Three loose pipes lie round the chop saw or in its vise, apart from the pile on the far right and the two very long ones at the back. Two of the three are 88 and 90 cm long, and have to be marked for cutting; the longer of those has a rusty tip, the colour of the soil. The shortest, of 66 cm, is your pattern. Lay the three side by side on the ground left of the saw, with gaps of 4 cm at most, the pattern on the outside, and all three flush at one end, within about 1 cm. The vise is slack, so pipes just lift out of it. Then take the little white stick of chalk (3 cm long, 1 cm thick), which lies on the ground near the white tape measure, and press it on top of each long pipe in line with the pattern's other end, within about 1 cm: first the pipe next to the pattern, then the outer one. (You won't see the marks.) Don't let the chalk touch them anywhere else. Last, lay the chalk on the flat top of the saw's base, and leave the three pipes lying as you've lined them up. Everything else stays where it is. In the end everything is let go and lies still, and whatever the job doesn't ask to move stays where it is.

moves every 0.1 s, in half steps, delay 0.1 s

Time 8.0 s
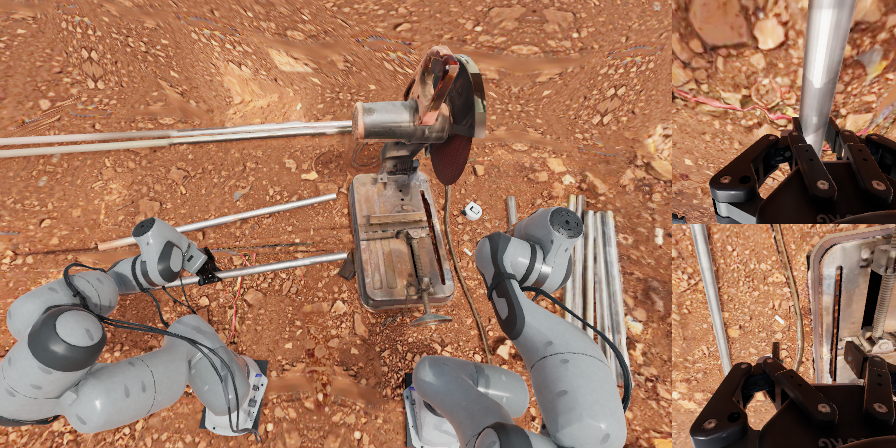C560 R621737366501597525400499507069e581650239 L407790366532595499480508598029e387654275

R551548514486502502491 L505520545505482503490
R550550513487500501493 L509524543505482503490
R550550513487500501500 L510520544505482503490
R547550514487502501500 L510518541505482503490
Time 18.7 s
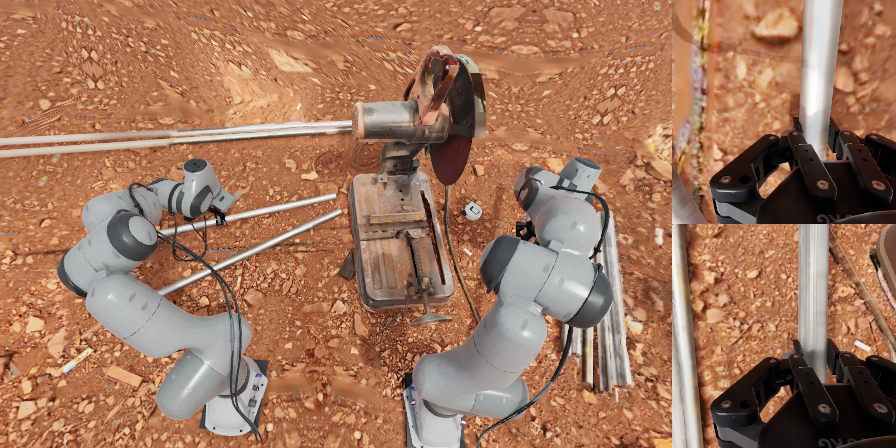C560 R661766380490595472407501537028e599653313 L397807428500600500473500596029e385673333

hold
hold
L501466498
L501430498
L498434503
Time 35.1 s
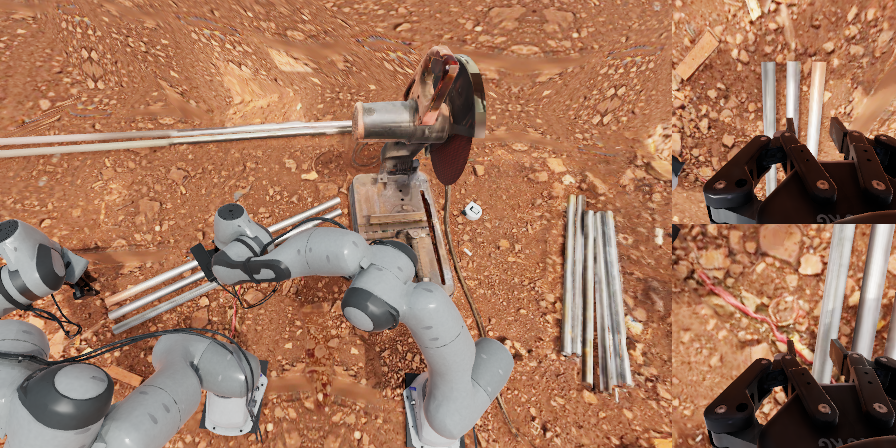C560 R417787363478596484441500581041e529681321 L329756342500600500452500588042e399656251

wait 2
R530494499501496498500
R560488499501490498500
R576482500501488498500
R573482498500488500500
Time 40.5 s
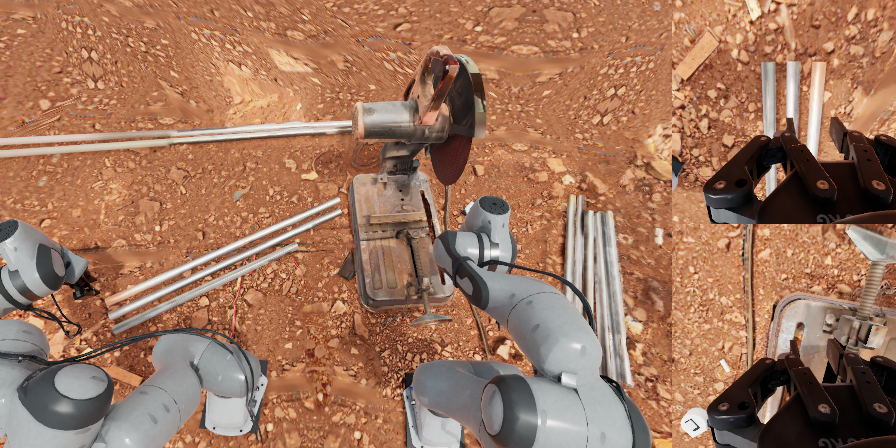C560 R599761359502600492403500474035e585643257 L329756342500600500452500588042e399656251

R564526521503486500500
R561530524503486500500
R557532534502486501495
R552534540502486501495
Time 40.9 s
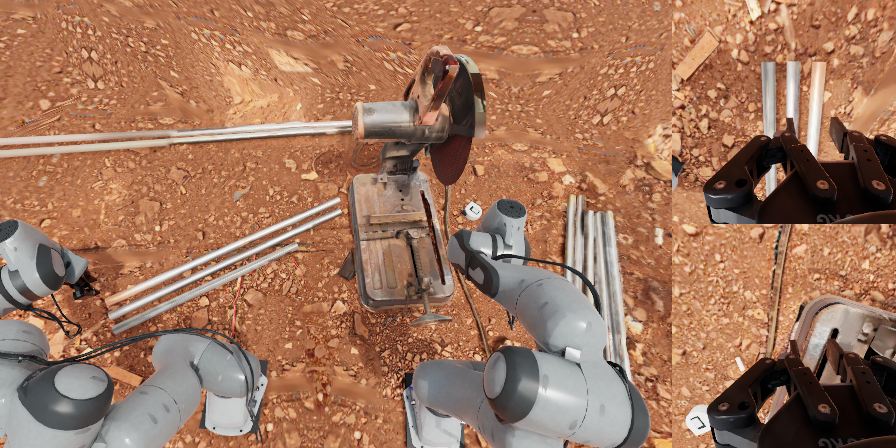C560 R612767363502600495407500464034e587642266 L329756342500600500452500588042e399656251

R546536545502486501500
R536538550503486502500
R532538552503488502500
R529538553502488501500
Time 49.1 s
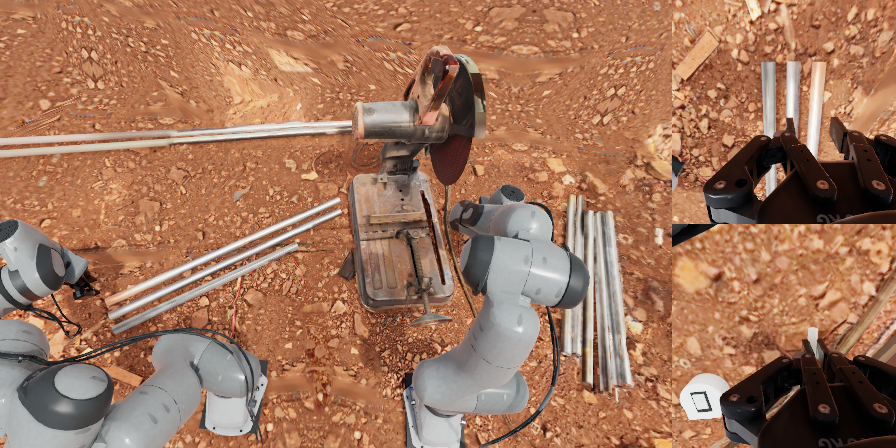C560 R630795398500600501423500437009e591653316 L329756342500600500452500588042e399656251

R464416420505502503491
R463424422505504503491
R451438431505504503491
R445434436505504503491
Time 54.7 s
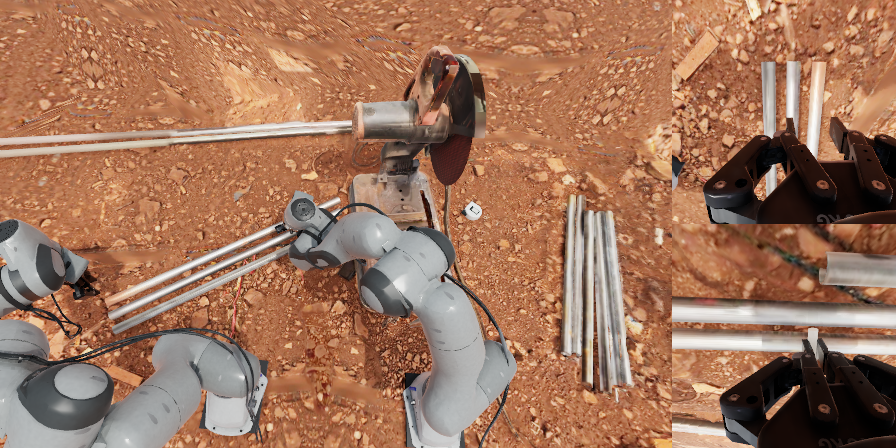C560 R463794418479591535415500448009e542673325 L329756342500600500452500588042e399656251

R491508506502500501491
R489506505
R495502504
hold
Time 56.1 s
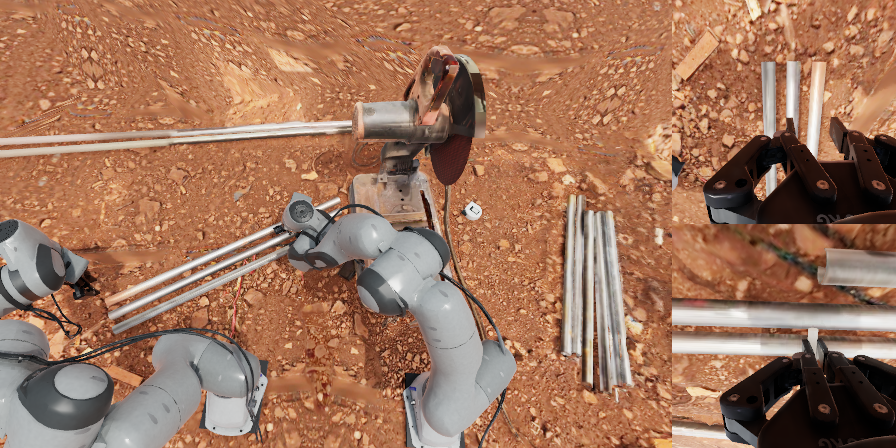C560 R462797418478591536415500448009e540675326 L329756342500600500452500588042e399656251

R499506502
R499504502
R499504502
R499504502
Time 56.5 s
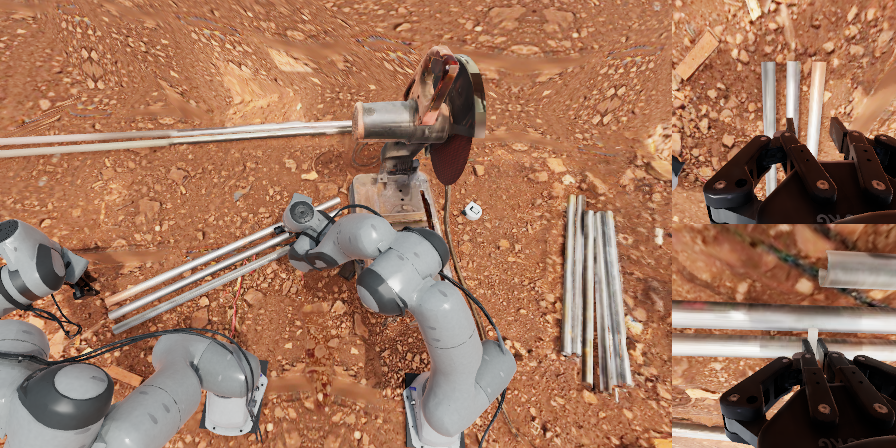C560 R462797418478591536415500448009e540676327 L329756342500600500452500588042e399656251

R499506502
R498506503
R496504502
R496504502
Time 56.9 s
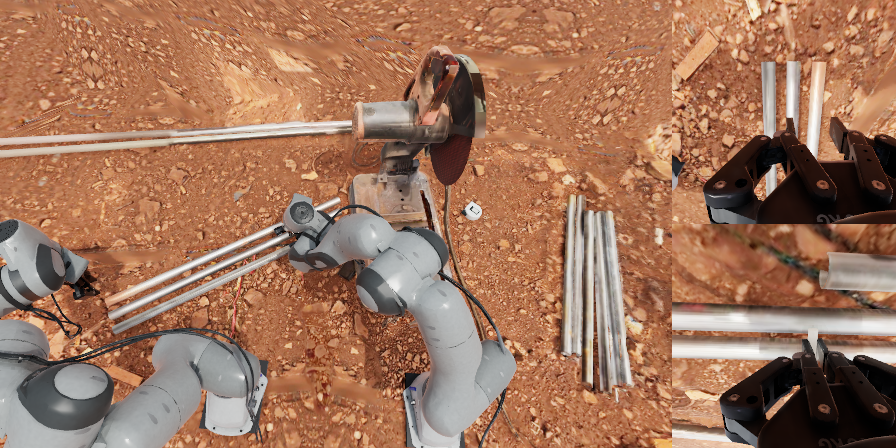C560 R462798418478591536415500448009e540676327 L329756342500600500452500588042e399656251

R499506502
R499508502
R499508502
R500500500
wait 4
R500502500
hold
hold
R500492500
R500482500
R500474500
R501476498
R491484516
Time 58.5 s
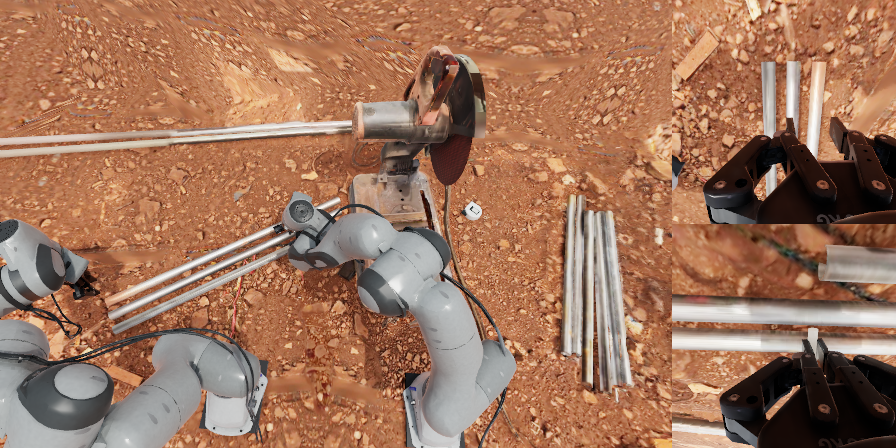C560 R462795419478591536414500448009e540675326 L329756342500600500452500588042e399656251

R483490530
R479492536
R486498520
R491502513
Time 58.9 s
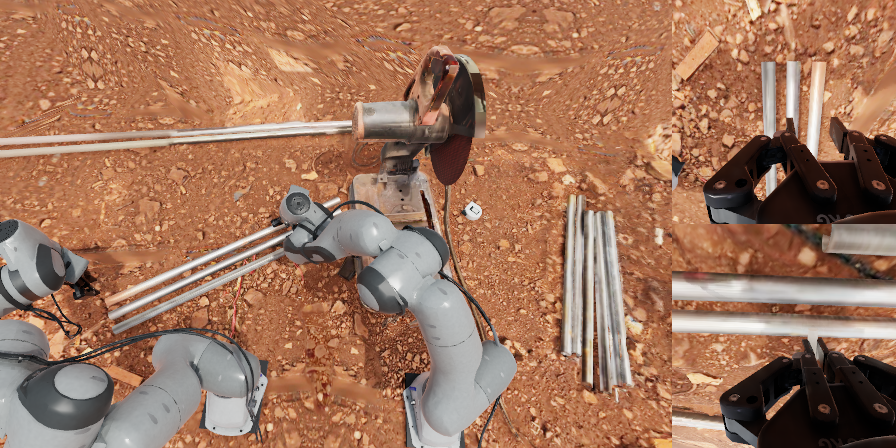C560 R459793424478591536414500448009e540677328 L329756342500600500452500588042e399656251

R492506514
R489506519
R488506516
R491502513
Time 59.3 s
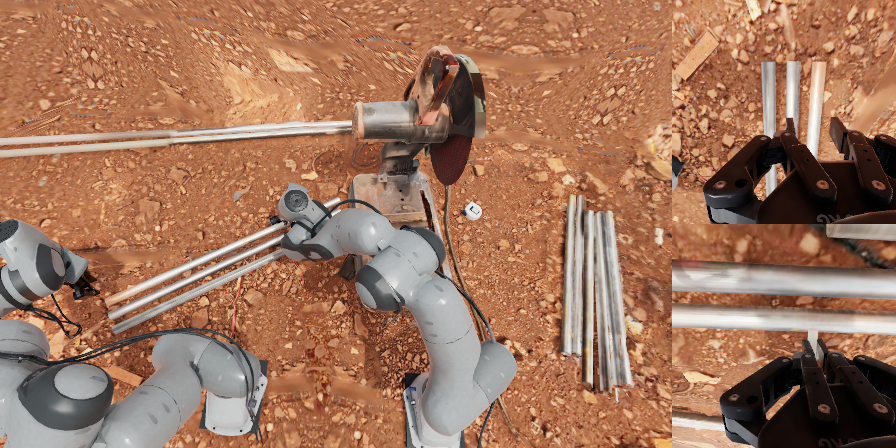C560 R458794426478591536414500448009e540679329 L329756342500600500452500588042e399656251

R492502511
R492504511
R493504510
R495502507
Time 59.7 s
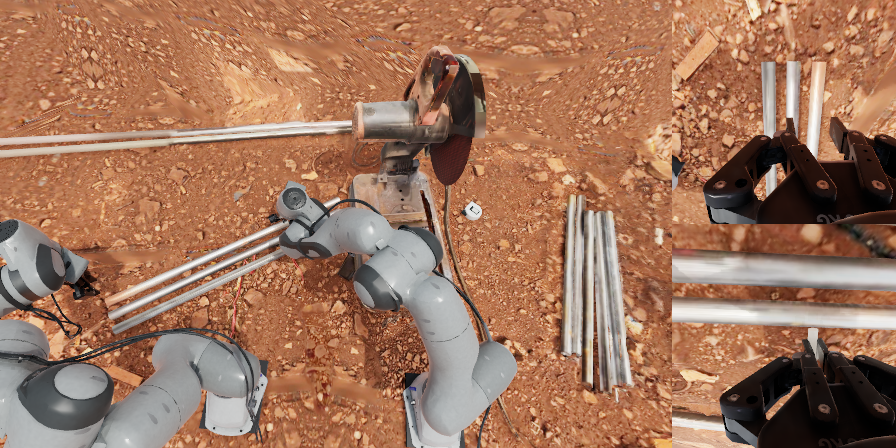C560 R457795429478591536414500448009e539682330 L329756342500600500452500588042e399656251

R498498503
hold
hold
hold
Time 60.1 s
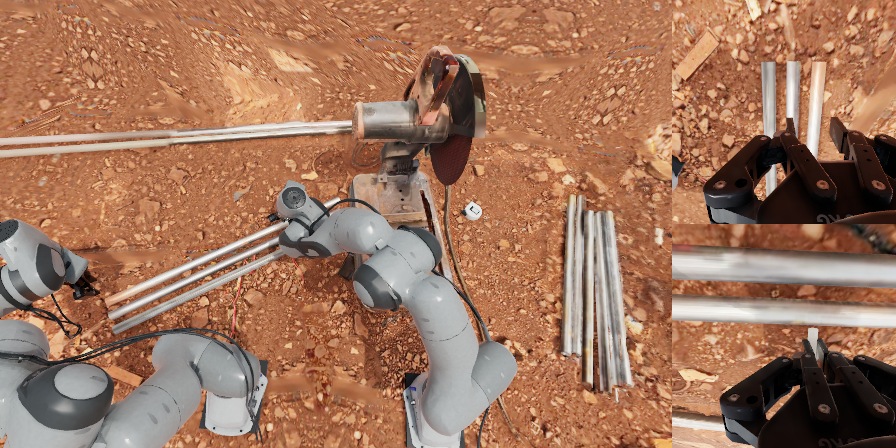C560 R456795429478591536414500448009e539682331 L329756342500600500452500588042e399656251

hold
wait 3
R497506500
R496512499
R496516499
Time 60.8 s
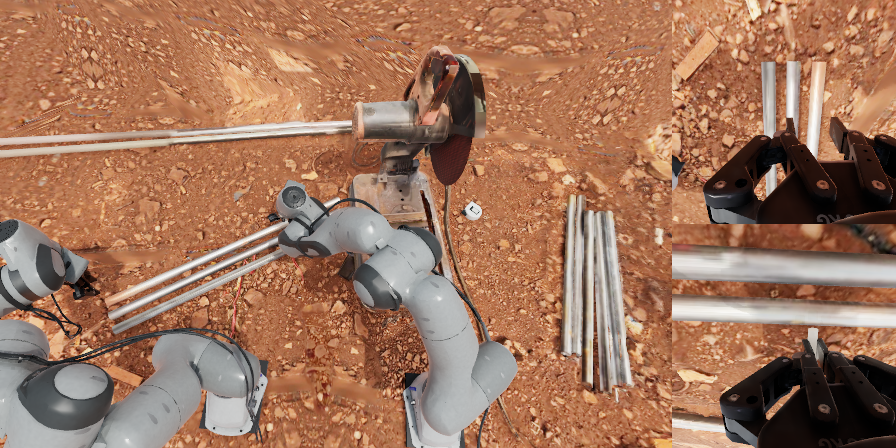C560 R456795429478591536415500448009e539683331 L329756342500600500452500588042e399656251

R497508500
R499504502
R500504503
R500506503
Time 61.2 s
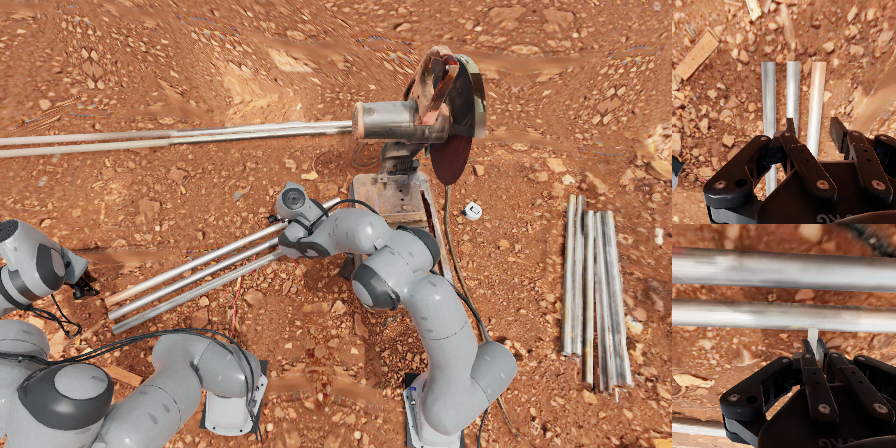C560 R456797429478591535415500448009e538684332 L329756342500600500452500588042e399656251

R499504502
R499502502
R500504500
R500504500
R499504502
R500506500
R500508500
R500508500
R500500500
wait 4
R500502500
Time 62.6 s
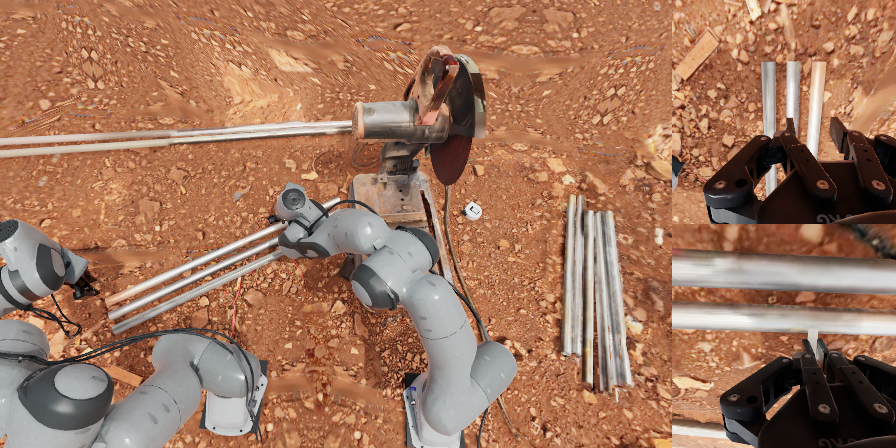C560 R456798429478591536415500448009e538685332 L329756342500600500452500588042e399656251

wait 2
R500492500
R500482500
R500474500
R502474497
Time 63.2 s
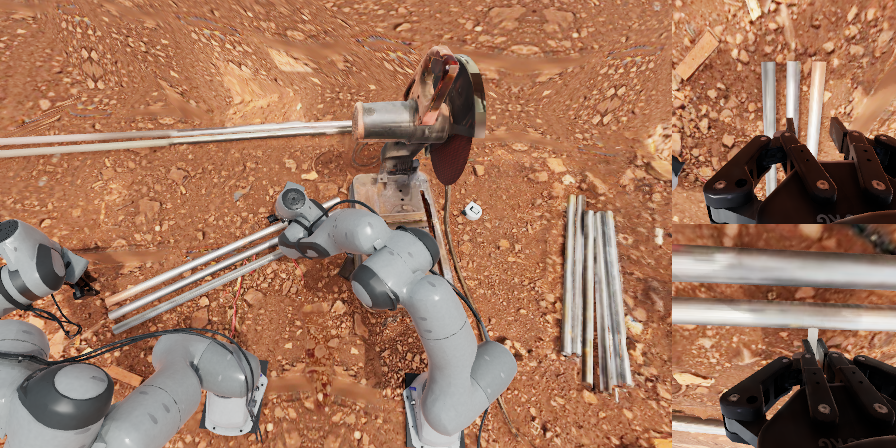C560 R455796430478590536415500448009e538684331 L329756342500600500452500588042e399656251

R502476497
R501474498
R501482498
R502492497
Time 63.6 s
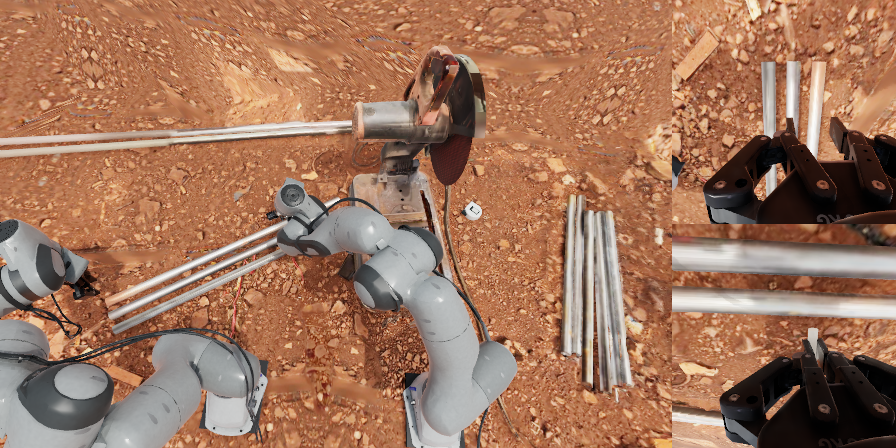C560 R455791430478590537414500448009e539681330 L329756342500600500452500588042e399656251

hold
hold
hold
hold
R501496498
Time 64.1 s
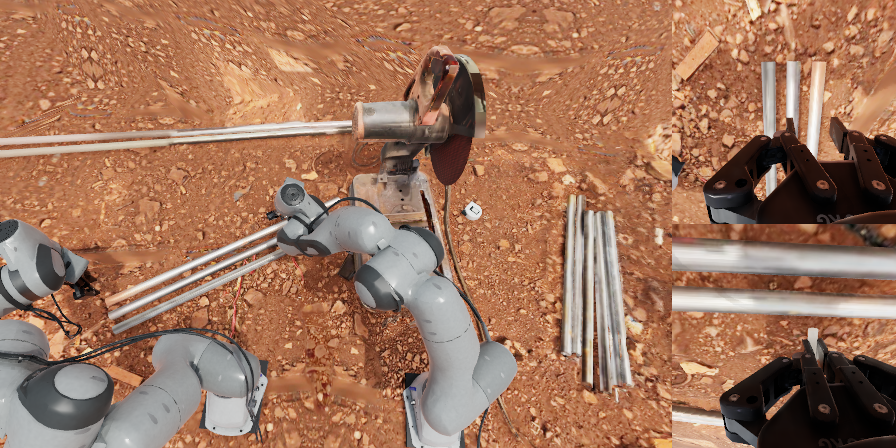C560 R456791429478591536414500448009e539680330 L329756342500600500452500588042e399656251

R504492498
R527486483495502497491
R550480467492504497491
R561474460491506496491
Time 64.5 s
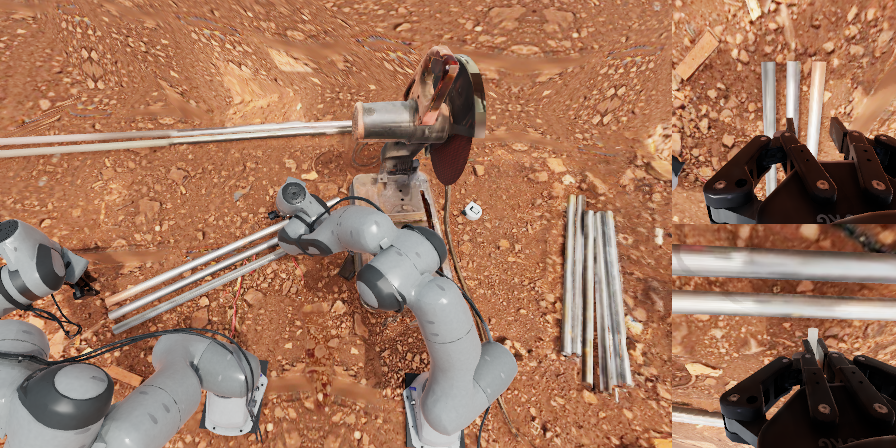C560 R459789427480592534414500449009e541678329 L329756342500600500452500588042e399656251

R561480460492506497491
R557488462493506495491
R558492460493506495491
R560486461492506497491
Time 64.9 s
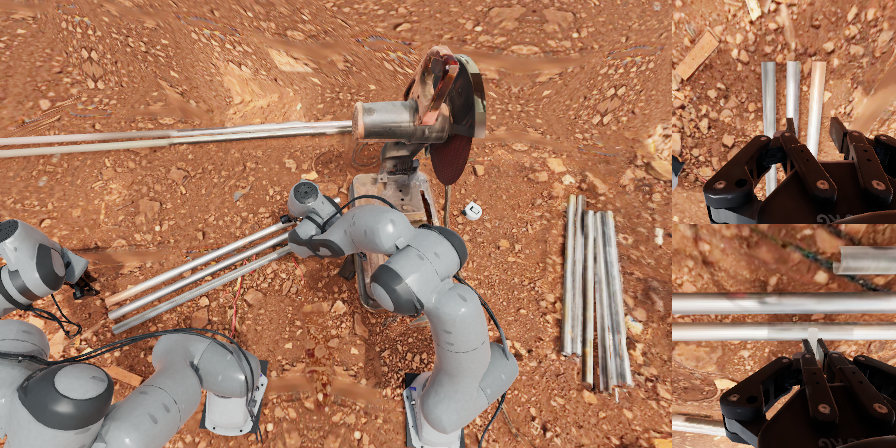C560 R471785419484594530412500453009e548667324 L329756342500600500452500588042e399656251

R561484463492506497491
R560484461492504497491
R558486460492506497491
R558484460492506497491
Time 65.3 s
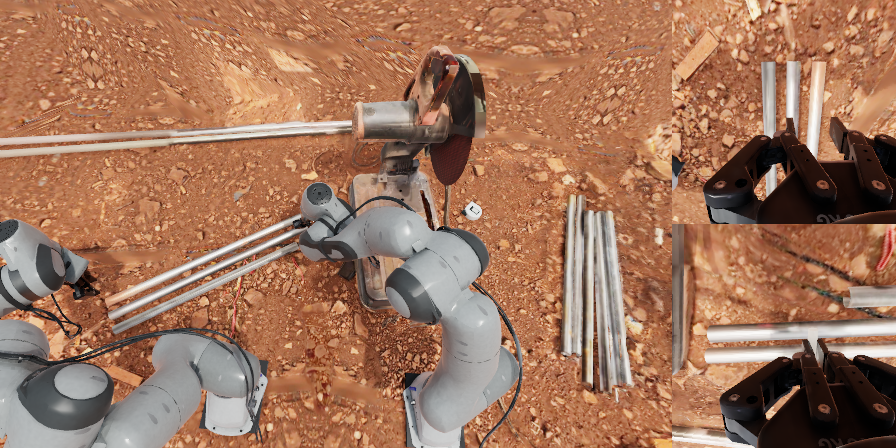C560 R484782412487596525410499457009e554659318 L329756342500600500452500588042e399656251

R558482463493506495491
R558482463492506497491
R558484460492506497491
R560486461492504497491
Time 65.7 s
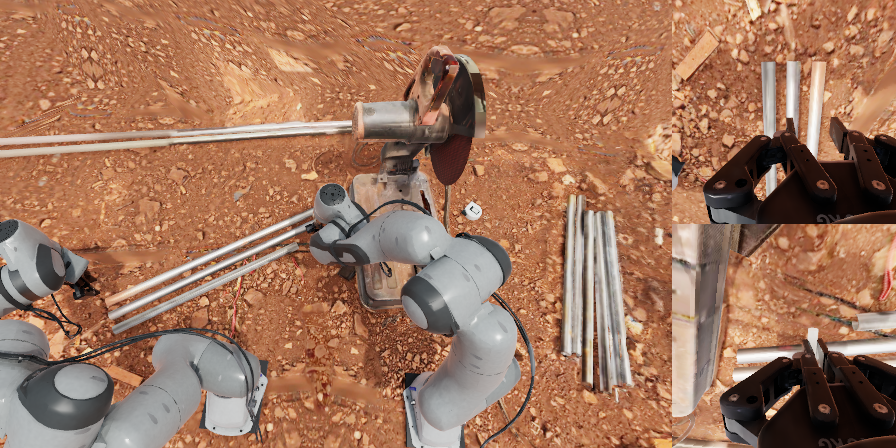C560 R496779404491597521408500461009e560653311 L329756342500600500452500588042e399656251

R558486460494506498491
R557484462494506498491
R560486461492506497491
R558486463492506497491
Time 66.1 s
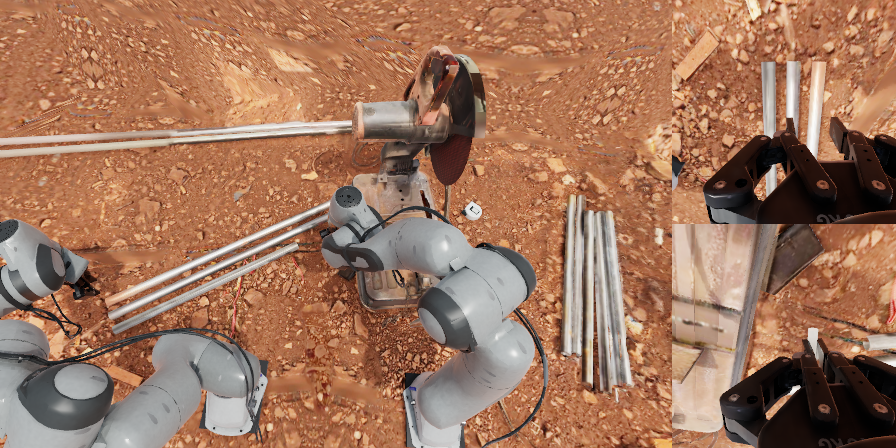C560 R509776396494598516406500465009e566648303 L329756342500600500452500588042e399656251

R558486463492506497491
R558488463492506497491
R560490461492506497491
R560496464491506499491
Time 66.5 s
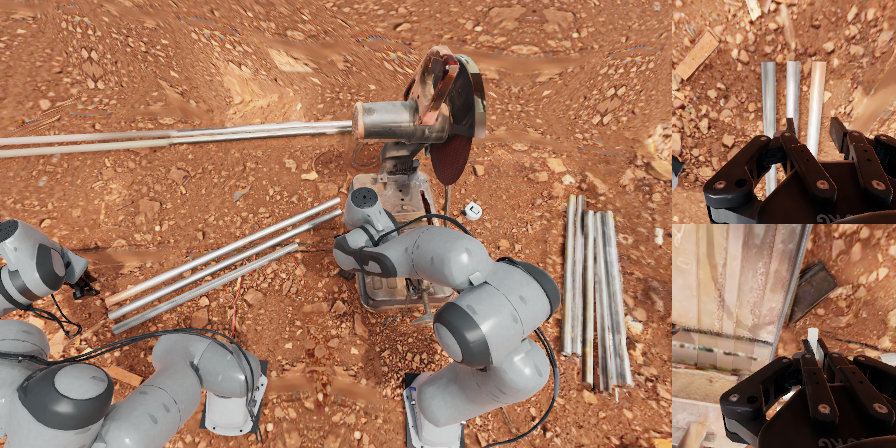C560 R521773388497599510405500469009e571644295 L329756342500600500452500588042e399656251

R561498463493504500491
R560502464493504500491
R558506463492506497491
R552508468492506497491
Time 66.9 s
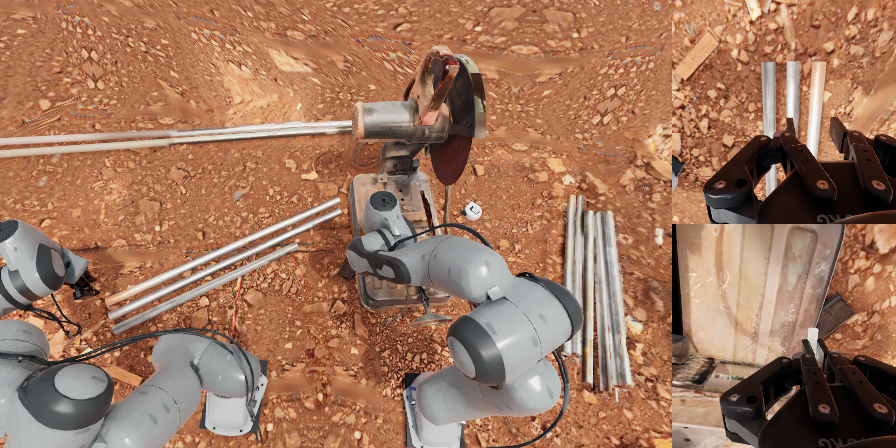C560 R534774380498600505404499473009e575642288 L329756342500600500452500588042e399656251

R533504482
R525512486498502499491
R519518487
R521522491497502500491
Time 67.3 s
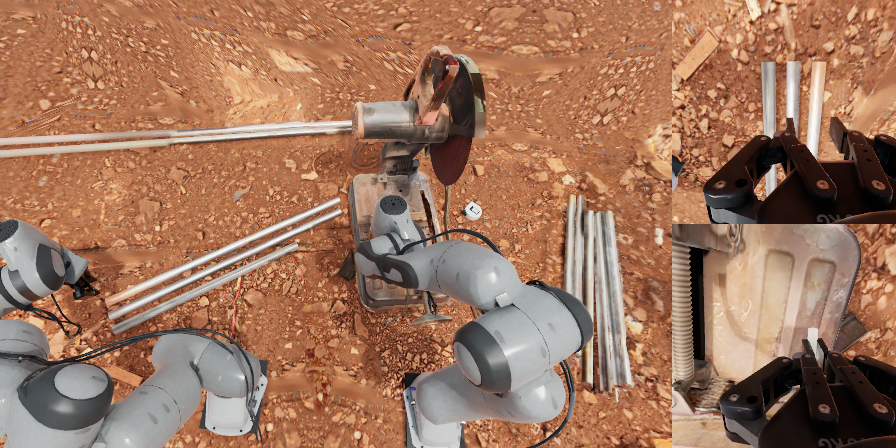C560 R541776375500600501403500475009e577642285 L329756342500600500452500588042e399656251

R516516494
R512512497
R510510497500502500491
R510510497
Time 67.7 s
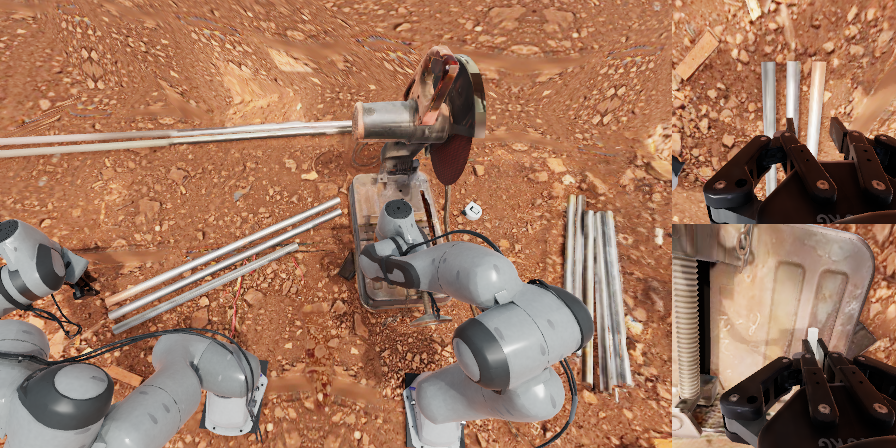C560 R544779373499600500403499476009e577642286 L329756342500600500452500588042e399656251

R510510497
R510512497498502499491
R508510499
R503504502
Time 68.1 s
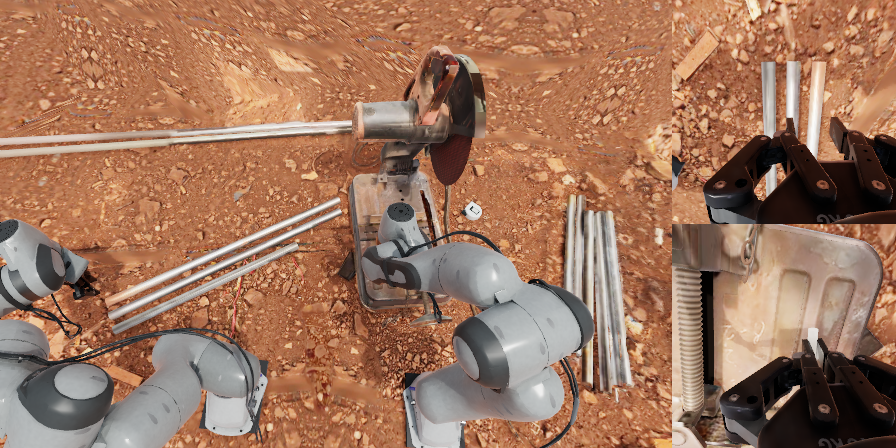C560 R546781372500600499403499477009e577642286 L329756342500600500452500588042e399656251

hold
hold
hold
hold
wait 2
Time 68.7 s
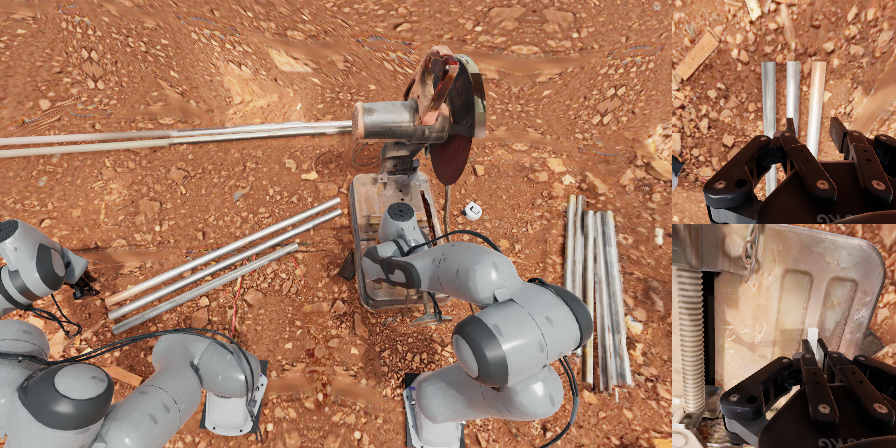C560 R546781372500600499403500477009e577642287 L329756342500600500452500588042e399656251

R500506500
R498512499
R500516497
R500510497
R500506500
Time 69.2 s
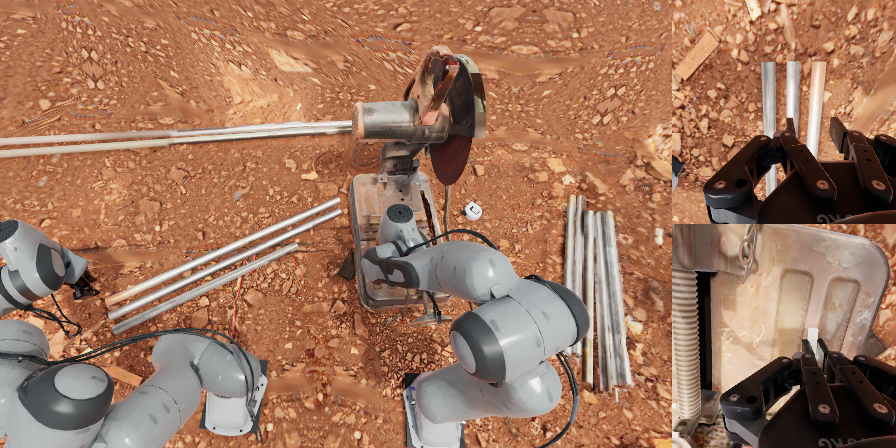C560 R546783372500600499403500477009e577642288 L329756342500600500452500588042e399656251

R500506500
R500508500
R500506500
hold
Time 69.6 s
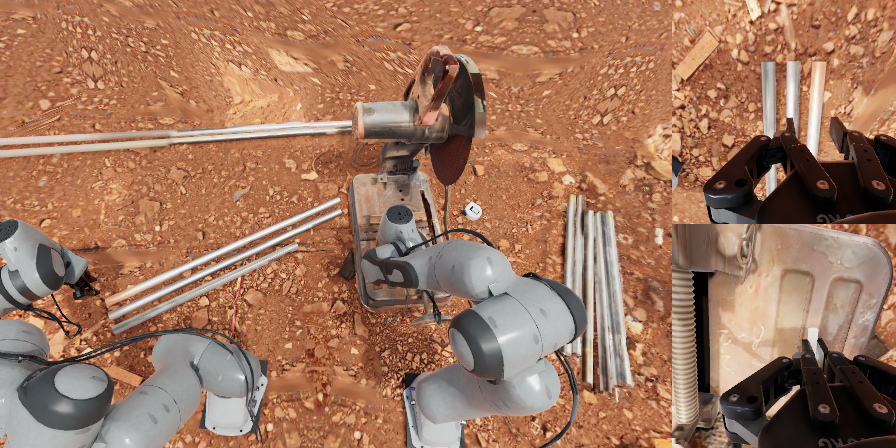C560 R546785372500600499403500477009e576643289 L329756342500600500452500588042e399656251

R501504498
R501504498
R500506500
R500504500
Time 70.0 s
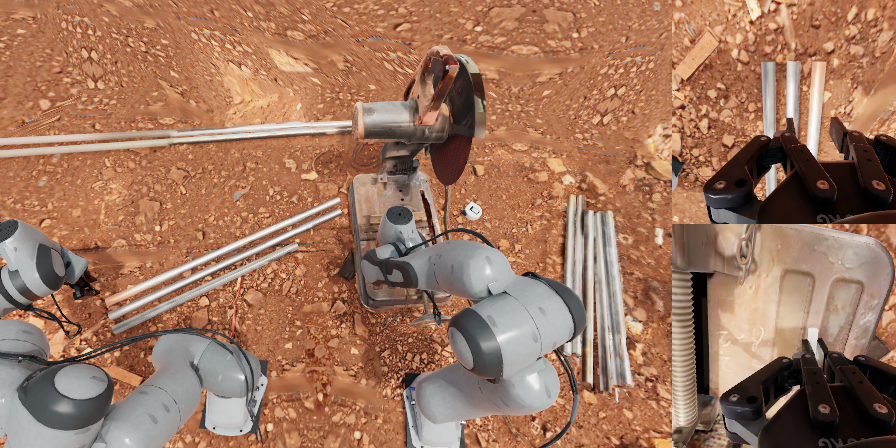C560 R546785372500600499403500477009e576643290 L329756342500600500452500588042e399656251

R500504500
R500504500
R500504500
R500504500
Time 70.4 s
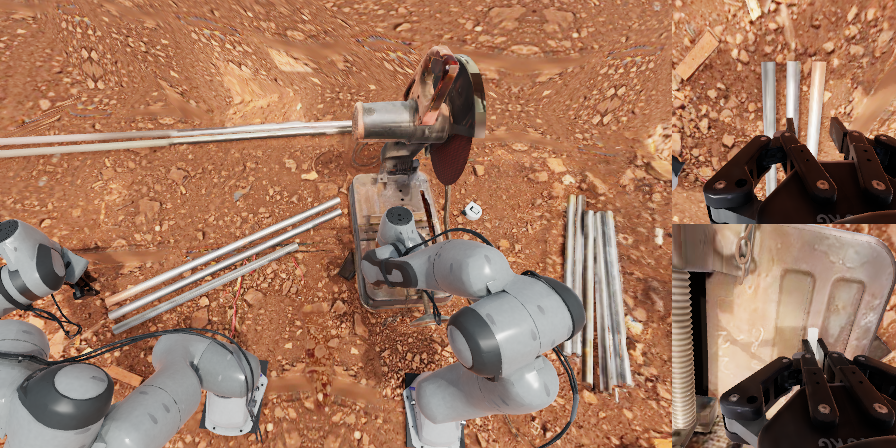C560 R546786372500600499403500477009e576643290 L329756342500600500452500588042e399656251

R500504500
R500506500
R500500500
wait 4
R500498500
R500498500500500500517
R500498500500500500517
R500498500500500500516
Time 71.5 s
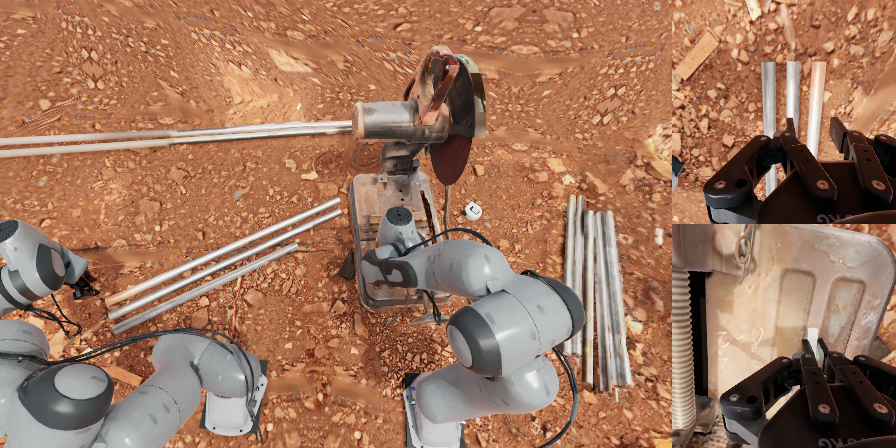C560 R546786372500600499403500477013e576643290 L329756342500600500452500588042e399656251

R500498500500500500508
hold
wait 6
R500462500500500500509
R500422500500500500509
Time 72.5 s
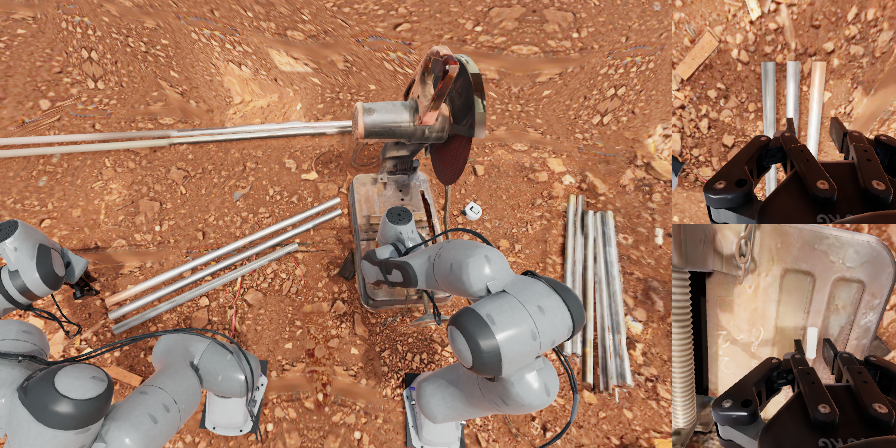C560 R546785372500600499403500477027e577643288 L329756342500600500452500588042e399656251

R500392497500500500532
R501394496498500499525
R500446497497500500523
R500488500499500502514
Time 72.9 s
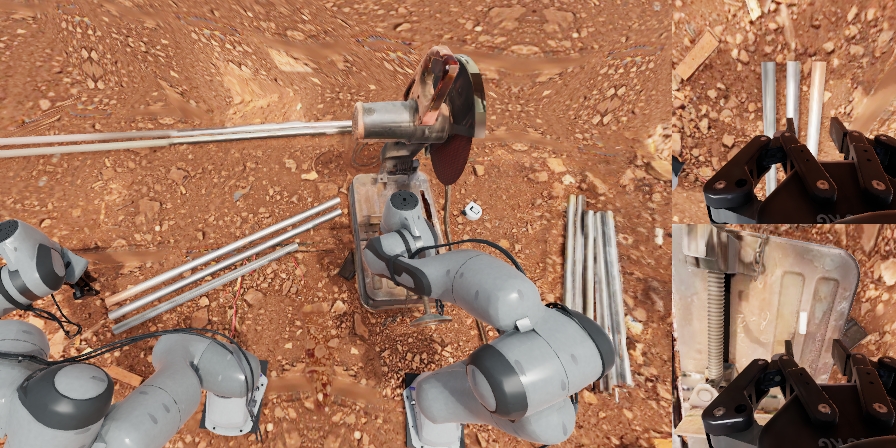C560 R546765372500600499403500477049e581641275 L329756342500600500452500588042e399656251

R499514502499500502506
R498506503
R496498502
hold
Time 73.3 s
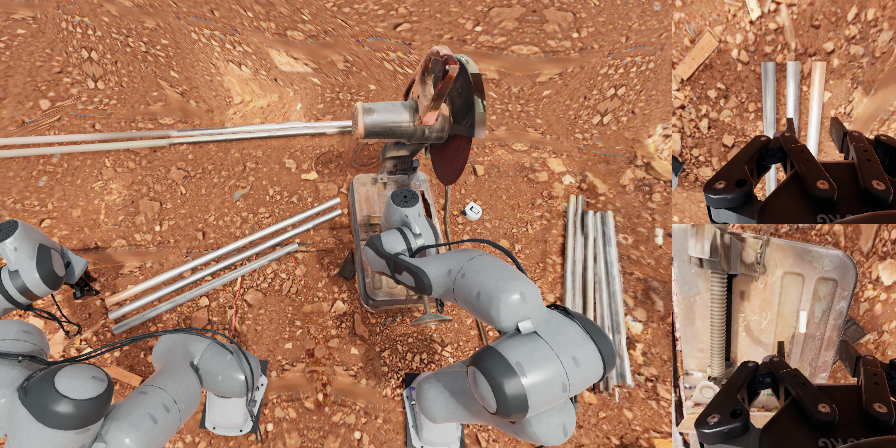C560 R546765372500600499403500478059e581641275 L329756342500600500452500588042e399656251

hold
hold
hold
hold
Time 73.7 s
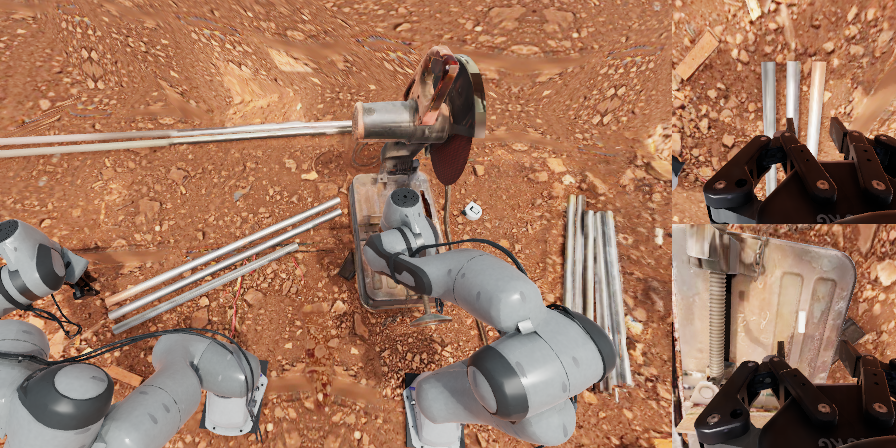C560 R546765372500600498403500477059e581641275 L329756342500600500452500588042e399656251

hold
hold
hold
hold
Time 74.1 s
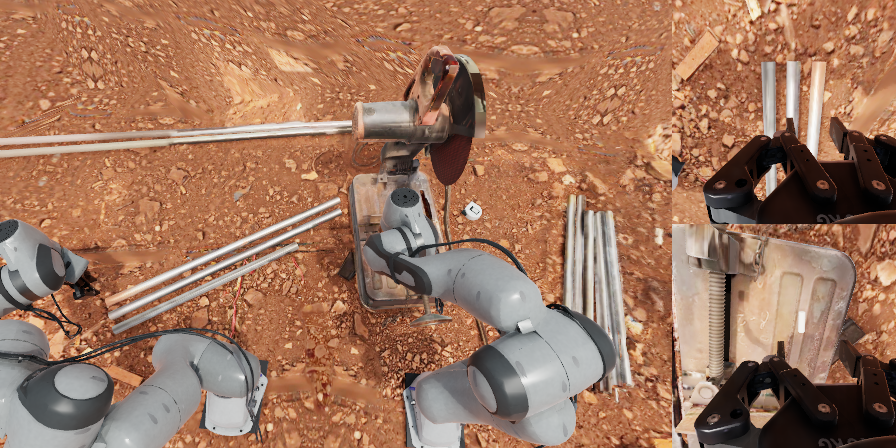C560 R546765372500600498403500477059e581641275 L329756342500600500452500588042e399656251

hold
hold
hold
hold
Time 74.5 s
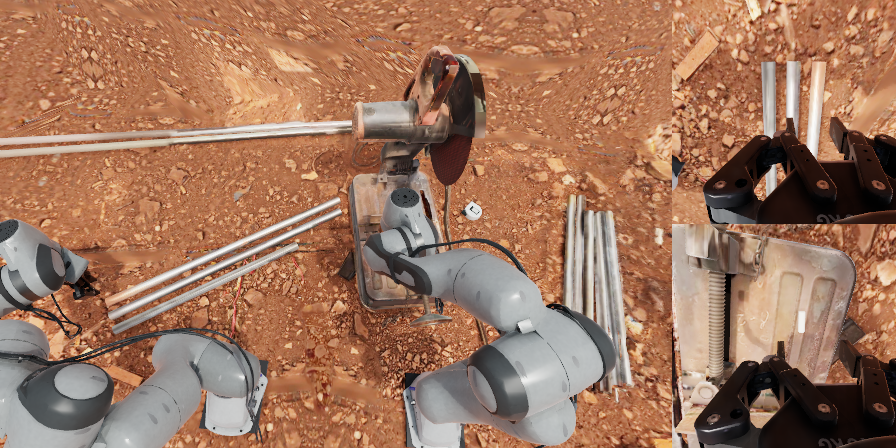C560 R546765372500600498403500477059e581641275 L329756342500600500452500588042e399656251

done
